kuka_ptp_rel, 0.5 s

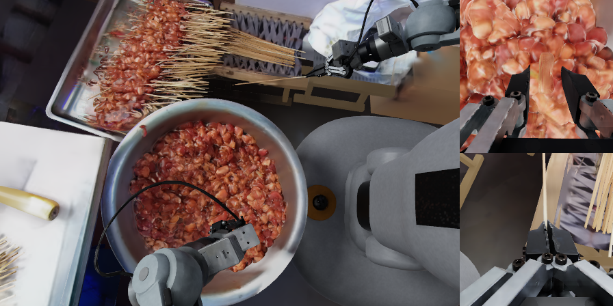R joints -141 66 57 123 27 1 -16, 164 -353 292, 73 15 -67, 20 -98 0, 2. L joints 131 60 -71 -99 -32 -19 52, 306 86 352, -41 -24 -88, -50 87 -1, 28. Camera 350 40 1076, 2 -18 -98, -99 -10 0

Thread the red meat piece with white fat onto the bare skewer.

R: GRIP(0.0)
L: PTP_REL {A1 0.40, A2 -0.08, A3 -0.01, A4 0.14, A5 0.38, A6 -0.23, A7 -0.31}
L: GRIP(26.5)
